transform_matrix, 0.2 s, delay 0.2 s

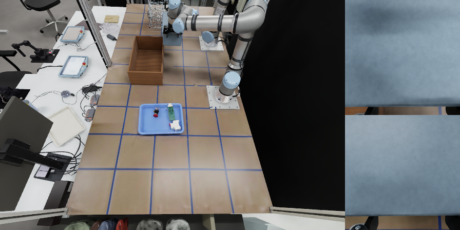R 435 -386 265, -1 33 -95, 100 1 -1, 88. L 435 -46 263, 0 -32 -95, -100 -1 0, 88. Camera 468 1133 999, -4 -50 -86, -100 0 4
right matrix: -0.003 1.000 -0.008 0.435 0.946 0.006 0.325 -0.386 0.325 -0.006 -0.946 0.265; gripper: 0.088
left matrix: 0.006 -1.000 0.001 0.435 -0.948 -0.005 -0.319 -0.046 0.319 0.001 -0.948 0.263; gripper: 0.088

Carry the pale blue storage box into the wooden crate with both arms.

right matrix: -0.009 1.000 -0.005 0.462 0.944 0.010 0.330 -0.356 0.330 -0.002 -0.944 0.267
left matrix: 0.008 -1.000 0.003 0.462 -0.946 -0.008 -0.325 -0.022 0.325 0.000 -0.946 0.265
